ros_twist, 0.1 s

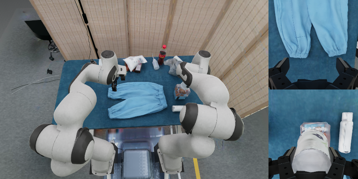R 464 -400 228, 0 -1 -100, -100 1 0, 59. L 421 140 288, 0 -1 -100, -100 -1 0, 85. Camera -102 9 1216, 46 0 -89, -2 -100 -1

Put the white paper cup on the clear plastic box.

right_twist: {linear: {x: 0.004, y: -0.002, z: -0.027}, angular: {x: 0.00, y: 0.00, z: 0.00}}
right_gripper: {position: 0.059}
left_twist: {linear: {x: 0.000, y: 0.000, z: 0.000}, angular: {x: 0.00, y: 0.00, z: 0.00}}
left_gripper: {position: 0.085}
